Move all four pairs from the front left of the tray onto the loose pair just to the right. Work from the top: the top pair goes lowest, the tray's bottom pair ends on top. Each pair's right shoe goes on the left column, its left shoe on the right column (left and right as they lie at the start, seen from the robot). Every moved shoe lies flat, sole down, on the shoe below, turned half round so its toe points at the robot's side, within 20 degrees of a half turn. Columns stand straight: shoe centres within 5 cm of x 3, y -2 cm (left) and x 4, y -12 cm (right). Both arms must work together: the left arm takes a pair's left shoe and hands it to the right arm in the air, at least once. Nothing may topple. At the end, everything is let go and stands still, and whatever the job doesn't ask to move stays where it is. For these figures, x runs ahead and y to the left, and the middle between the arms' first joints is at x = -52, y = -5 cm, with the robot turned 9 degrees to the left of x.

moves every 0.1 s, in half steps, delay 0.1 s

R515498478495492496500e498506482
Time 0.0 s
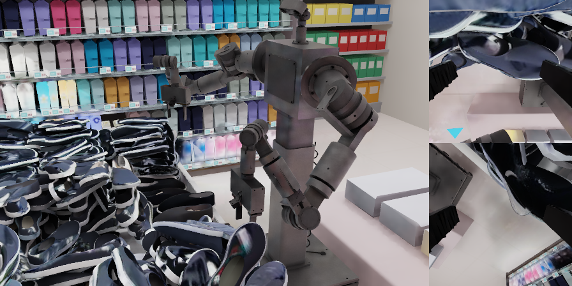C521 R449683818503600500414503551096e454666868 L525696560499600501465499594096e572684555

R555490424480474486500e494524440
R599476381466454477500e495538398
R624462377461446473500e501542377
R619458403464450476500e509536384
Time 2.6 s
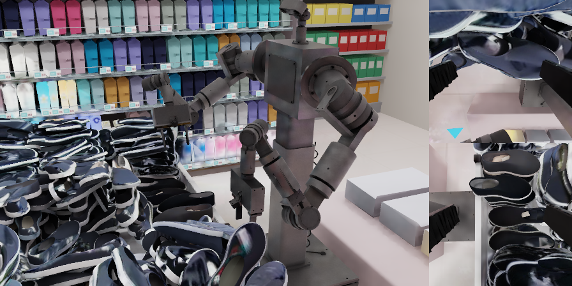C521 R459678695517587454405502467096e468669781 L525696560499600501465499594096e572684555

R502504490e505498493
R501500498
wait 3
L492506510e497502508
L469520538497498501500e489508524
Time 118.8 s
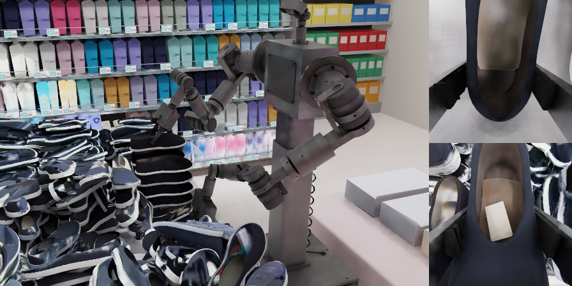C521 R427677709446582480465499594053e491676771 L480767667479598502466490593057e537670599

R500510500 L499474491502500494490
R499510502 L499476491
R499512502 L499474491500500496490
R500516500 L499474491
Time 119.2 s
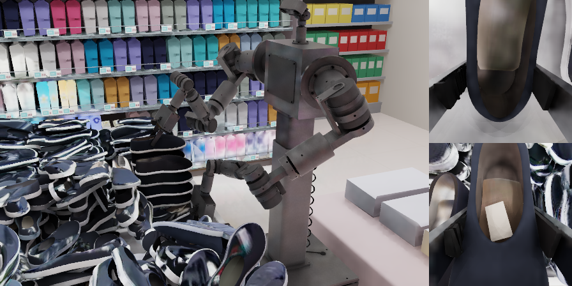C521 R427679709446582480465499594053e492677772 L481762665482598503465490593057e535667596

R500512500500500500514 L498474493501500496490
R500506500500500500512 L499476491502500494490
R500500500 L499474491501500496490
R499496502 L499474491501500496490
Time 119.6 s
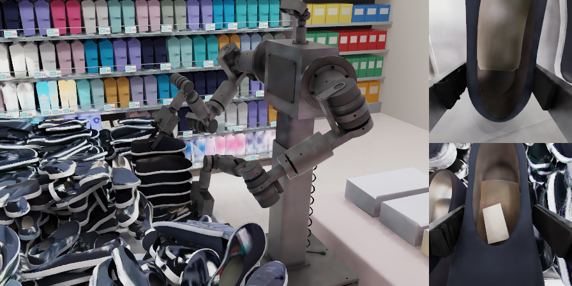C521 R427681709446582480465499594067e492678772 L481756663486599505465491593057e533665593

R500486500e485494501 L499476491500500496490
R500478500 L499474491500500496490
R497474501 L498474493502500494490
R500474500 L499476491
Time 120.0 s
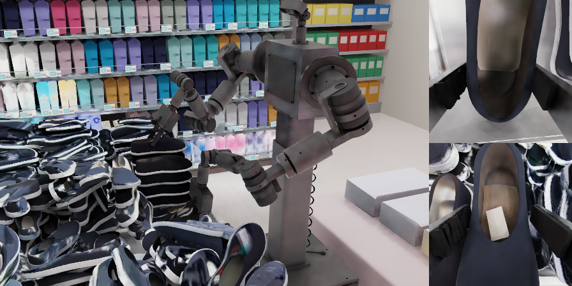C521 R427678709446582480465499594066e490676772 L481751661490599505464491593057e532662591

R500476500 L499474491501500496490
R498476499 L501474492
R498474499500500500525 L499474491501500496490
R500474500500500500525 L499476491500500494490
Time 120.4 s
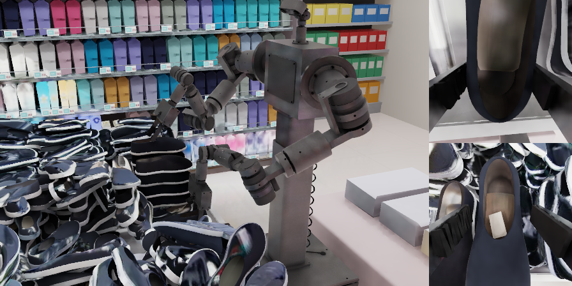C521 R427672709446582480465499594075e488673770 L481745659492600506464491593057e531659588

R500474500500500500505 L498474493500500496490
R500474500 L500474494501500496490
R500476500 L503476492501500496490
R498476499 L503474492501500496490
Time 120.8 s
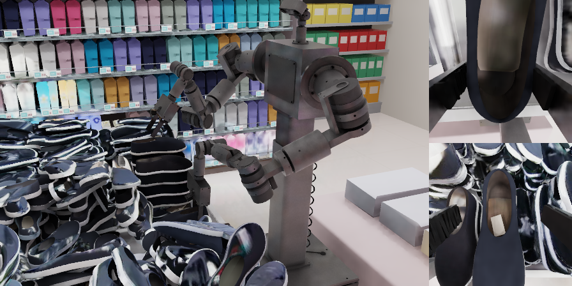C521 R427667709446582481466500594090e486669767 L481740657496600507464492593057e529657586

R498474499 L507476498
R500474500 L512478502501500498490
R501474498 L518482504
R501476498 L519484507
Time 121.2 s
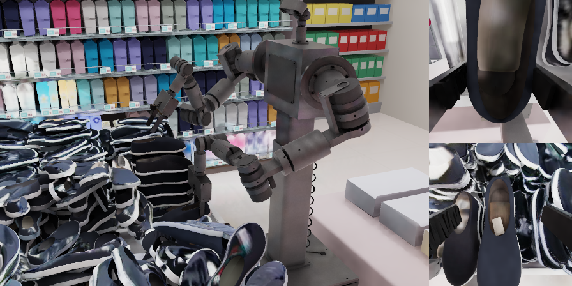C521 R427661709446582481466500594090e484666765 L484735657498600508463492593057e529655584

R500476500 L519484507
R500474500 L519484507
R498474499 L519484507
R498474499 L517482506
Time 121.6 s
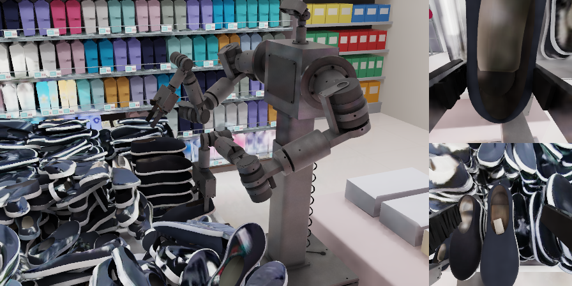C521 R427656709446582481466500594090e483662763 L488731659498600508463492593057e529654583

R500474500 L511478506
R500476500e505484487 L509476505
R500486500e508492490 L505486504
hold
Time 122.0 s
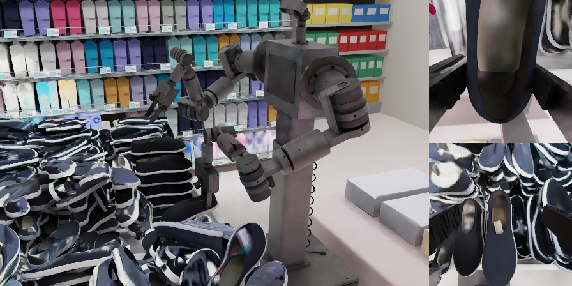C521 R427651709446582481466499594090e482658761 L490727660498600508463492593057e528653582

hold
hold
L495458509499498504490e487480506
L487356529498494510490e462428518
L491260541498492518490e443372532
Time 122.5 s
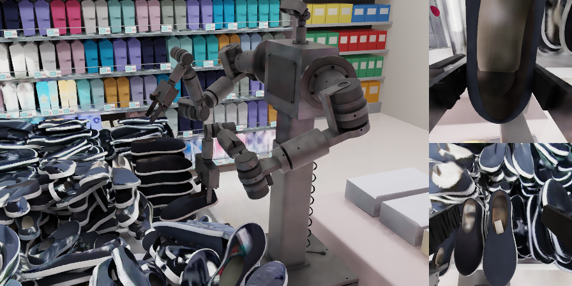C521 R427650709446582480466500594090e482658761 L490718662496600507462492592057e526648584

L510226531492494527490e445342539
L526260512490496528490e463350537
L523348502492498521490e482400525
L508444503497500509490e494462511
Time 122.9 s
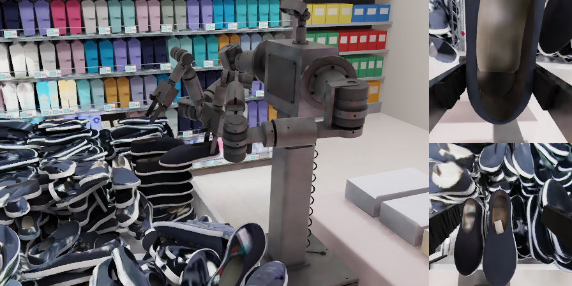C521 R427650709446582480465499594090e482658761 L494664666477597500459491591057e516620591

L501492503
hold
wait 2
R508500495500490500500 L490500503500508500490
R519500488500482500500 L481500506500518500490
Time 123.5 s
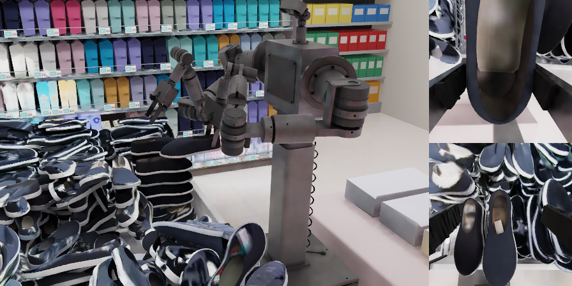C521 R428650708446582479464499593090e483658761 L494663666476597500460491591057e516616592

R521502489500476500500 L478500507500526500490
R521502489500470500500 L478500507500530500490
R521502489500468500500 L478500507499530502490
R521500489500468500500 L478498507499532502490
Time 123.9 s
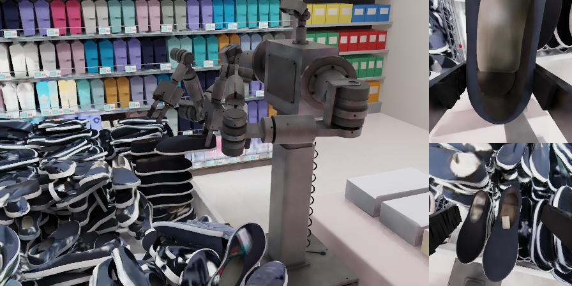C521 R433650705451582469445499584090e483660762 L489663668477597505480490598057e516616590

R519500488500470500500 L478500507500532500490
R519502488500470500500 L478500507502530501490
R521502489500468500500 L479500505502532501490
R521500490500468500500 L479500505500532500490
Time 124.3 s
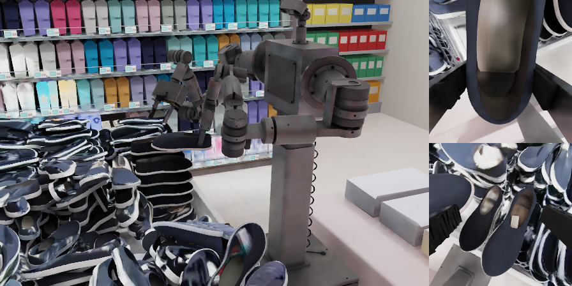C521 R438650702461582458426499567090e482661764 L484663670478597511506490599057e516616588

R521500490500470500500 L480500508499530502490
R521500489500470500500 L480500508499532502490
R521502489500468500500 L478500507500532500490
R521502489500468500500 L478500507500530500490
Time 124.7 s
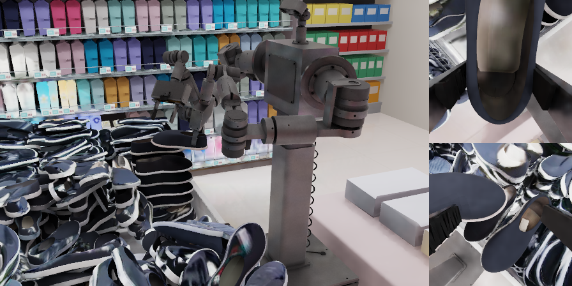C521 R443650700472581449411499546091e481662765 L479663672481597516531490595057e516616587

R521500489500470500500e503496497 L480500508500532500490
R521500489500468500500e502494494 L480500508502532501490
R522500487501468498500 L478500507502530501490
R519500490501470498500 L480500508500530500490
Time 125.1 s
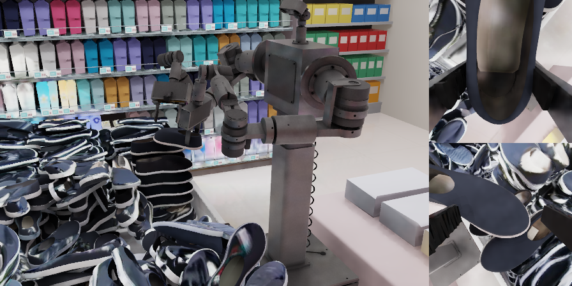C521 R449651697488582444402499519091e480661765 L474663673486597522556490582057e516616588

R510500495500484500500 L490500505500518500490
R510498495500486500500 L490498505500514500490
R516496491500478500500 L485496505500522500490
R513498494500480500500 L487496506502520501490
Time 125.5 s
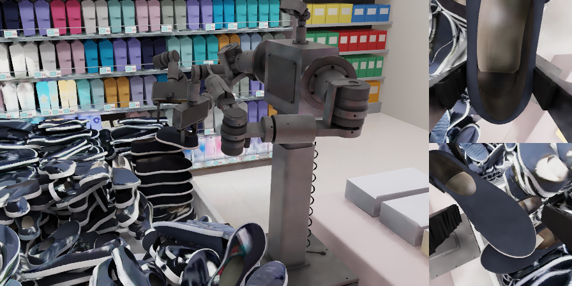C521 R452650695496582443400499506091e479659765 L471663674489597524567490573057e516615590

R513494494500476500500 L487492506501524503490
R516486491500470500500 L485486507499530502490
R519484490500470500500 L482484508500532500490
R518486492500470500500 L483486506502532501490
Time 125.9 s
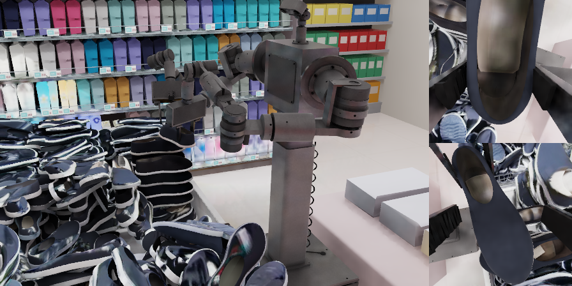C521 R455648693508582443401499485091e476656764 L468661676493596526581490558057e515613593

R516486491500472500500 L483486506502526501490
R516484491500476500500 L483486506500522500490
R510492495500488500500e504488489 L492490505500512500490
Re509498493 L499496504
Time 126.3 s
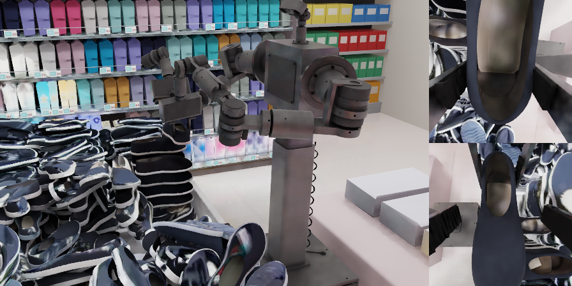C521 R459645692519582446406499466091e474651762 L464658677498596527591490541057e515610598

hold
hold
hold
R501510496
R503520492
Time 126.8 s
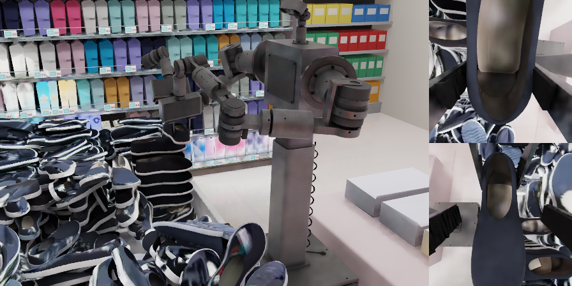C521 R459646691519582446406499466091e475652762 L464658677498596527591490541057e515609598

R505522491
R505522491
R505524491
R505524491
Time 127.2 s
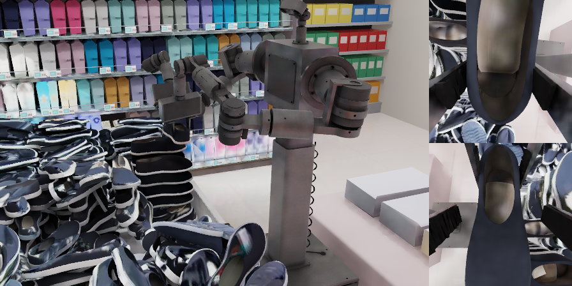C521 R460650690519582446406499466091e477654762 L464658677498596527591490541056e515609598

R505524493
R503524492
R503522491
R505522491
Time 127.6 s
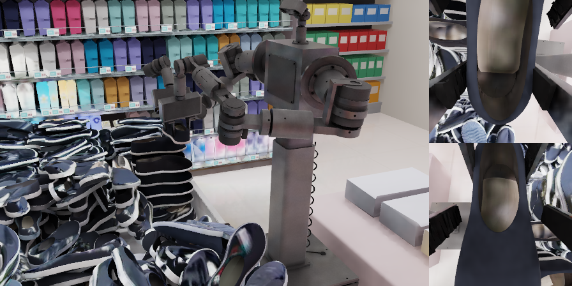C521 R461656688519582446406499466091e479657763 L464658677498596527591490541056e515609598

R504516495500500500460
R503506499500500500460
R500502500500500500460
R500502500500500500460
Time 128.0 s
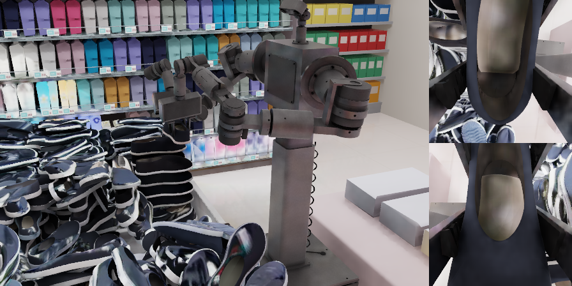C521 R461658687519582446406499466055e480659763 L464658677498596527591490541056e515609598

R500500500500500500460
R500500500500500500460
R500500500500500500460 L501500498500500500540
L501500496500500500540
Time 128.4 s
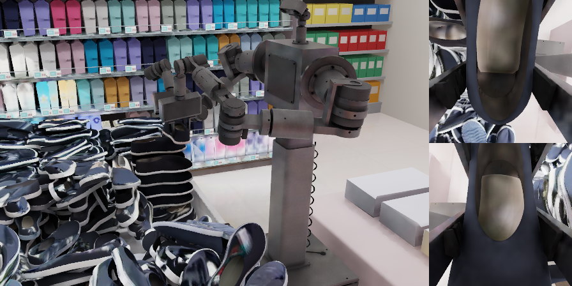C521 R461658687519582446406499466053e480659763 L464658677498596527591490541064e515610598

R497500508 L505502487500500500525
R495500513 L508502477
R494500515 L507500475
R494500515 L507500475
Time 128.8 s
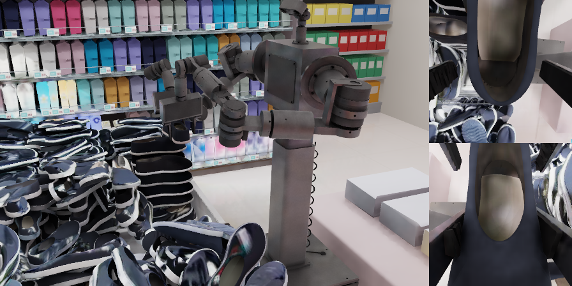C521 R461658689519582446406499466053e480660764 L465657674498596528591490540095e515610595

R492500510 L508502477
R490500509 L508502477
R488500504500510500490 L507500481
R485500499500520500490 L506500483
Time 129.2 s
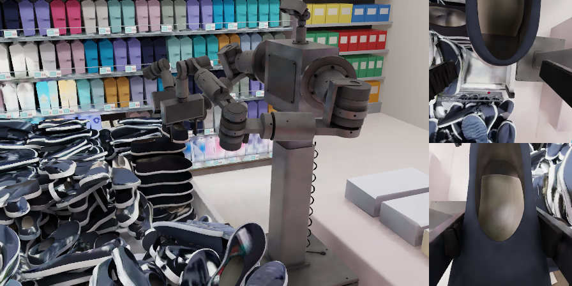C521 R459658691518582445406499467053e479660765 L467657669498596528591490540096e516612590

R486500497500528500490 L506502485
R485500494500534500490 L505502487
R483500494500534500490 L505500487
R483500494500534500490 L505500487
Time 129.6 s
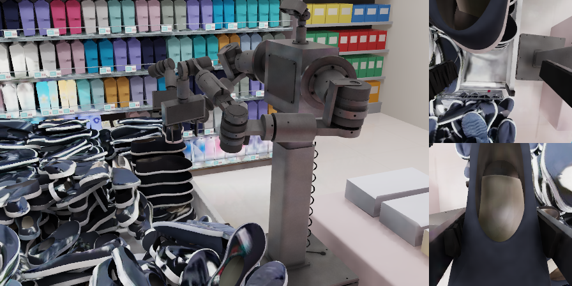C521 R455658690505582443401499490053e482663765 L468657666498596528591490540096e516612586

R485500494500534500490 L504502489
R485500494500534500490 L505502487
R483500494501534498490 L505500487
R485500494501534498490 L505500487
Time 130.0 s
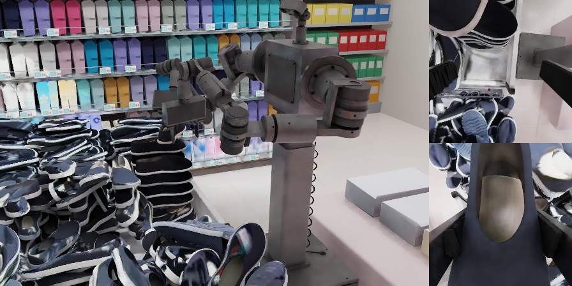C521 R450658689488582444402499520053e487664763 L469657663498596528591490540096e517613583

R485498494500536500490 L505500487
R484500492500536500490 L505500487
R486500493500534500490 L505502487
R485500494500534500490 L505502487
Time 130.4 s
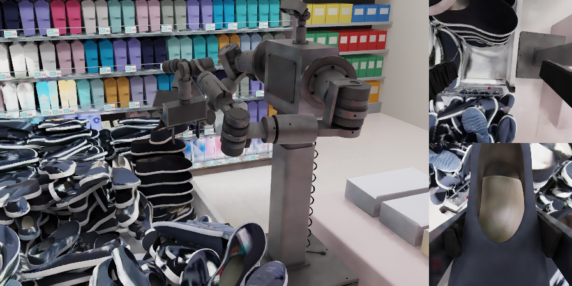C521 R447658688474582449410499544053e490664761 L470657661498596528591490540096e517613581

R485500494500534500490e502494494 L504500489
R485498494500534500490e496492494 L504500489
R488498498500518500490 L503502492
R493496495500516500490 L503500492
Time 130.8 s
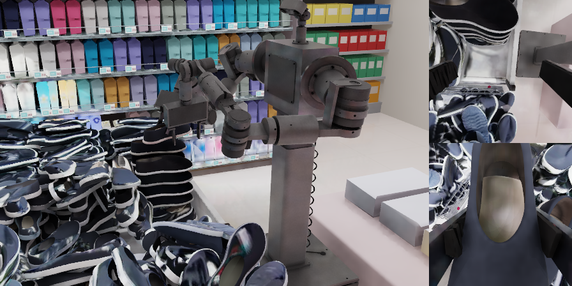C521 R443659687463582457424499565053e491662759 L471657659498596528591490541096e518614579

R487496495500526500490 L503498491
R492496497500520500490 L503498492
R491492497500524500490 L503492491
R487486495500534500490e493474485 L504488489
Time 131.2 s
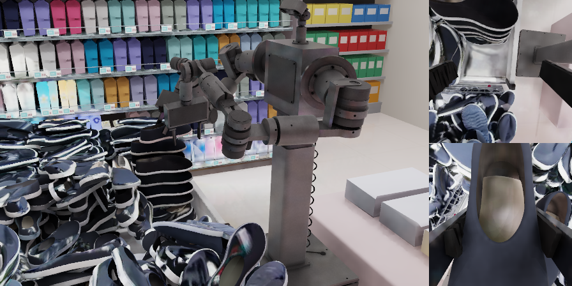C521 R441658686456583464436499577053e492660757 L472657657498596528591490540096e518614578

R488482493500534500490e491468484 L503486491
R484482496500534500490 L503486491
R487484495500530500490 L502486488
R488484493500524500490 L502486488
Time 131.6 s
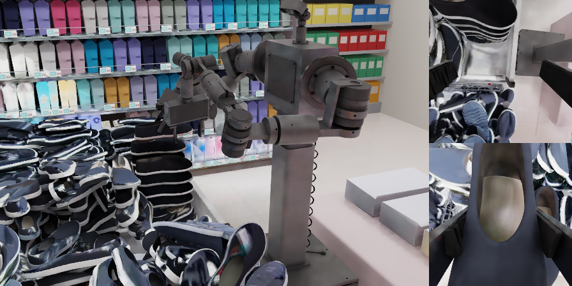C521 R437655685449583477458499591053e492653753 L472654655498596528591490541096e519613576

R495490496500512500490 L502492494
R501496498
hold
hold
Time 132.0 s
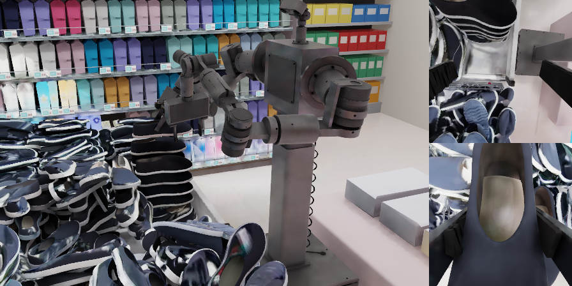C521 R436653685447583481465499594053e493650751 L473652654498596528591490541096e519612575

R500510500
R500522500
R499528502
R499528502
R500526500
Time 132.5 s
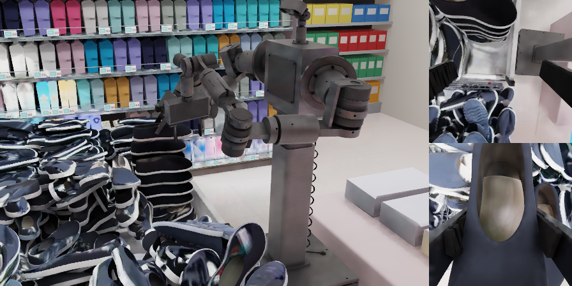C521 R436658685447583481465499594053e493653752 L473652654498596527591490541096e519612575

R500526500
R500528500e490520516
R500528500e488518515
R497526503
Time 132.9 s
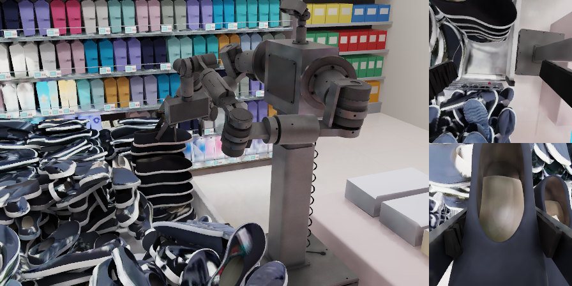C521 R437664684447583481465499594053e493657754 L473652654498596527591490541096e519612575

R499526502
R502528501
R502528501
R499526502
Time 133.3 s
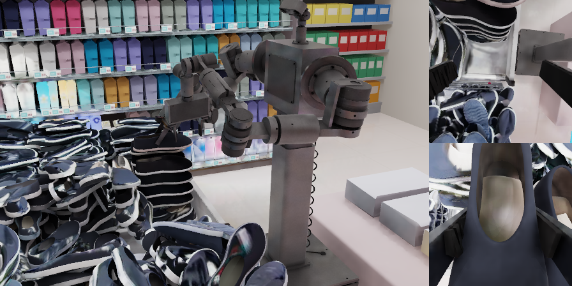C521 R436669685447583481465499594053e494660756 L473652654498596527591490541096e519612575

R499526502
R500528500e493516514
R500528500e490516516
R497526501
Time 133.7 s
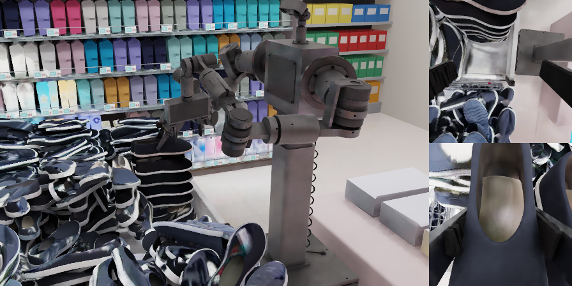C521 R437675685447583481465499594053e494664758 L473652654498596527591490541096e519612575

R499526502
R499522502
R500518500
R502512501500500500514
